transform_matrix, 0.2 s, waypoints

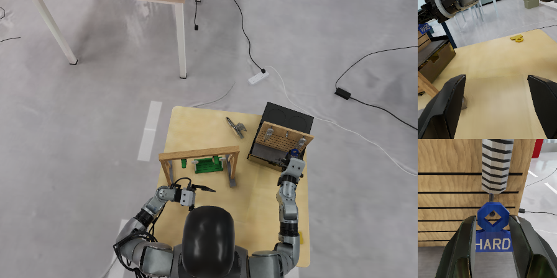R 390 -292 155, 95 -27 -15, -28 -96 0, 27. L 205 4 116, -5 -99 -11, -96 8 -26, 58. Camera 9 22 1073, 42 1 -91, 7 -100 2
right matrix: 0.139 -0.277 0.951 0.390 -0.044 -0.961 -0.273 -0.292 0.989 -0.003 -0.146 0.155; gripper: 0.027
left matrix: -0.269 -0.962 -0.051 0.205 -0.091 0.078 -0.993 0.004 0.959 -0.262 -0.108 0.116; gripper: 0.058

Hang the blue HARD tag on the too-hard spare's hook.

right matrix: 0.136 -0.274 0.952 0.395 -0.030 -0.962 -0.273 -0.293 0.990 0.009 -0.139 0.154; gripper: 0.000
left matrix: -0.269 -0.962 -0.050 0.205 -0.091 0.077 -0.993 0.005 0.959 -0.263 -0.109 0.116
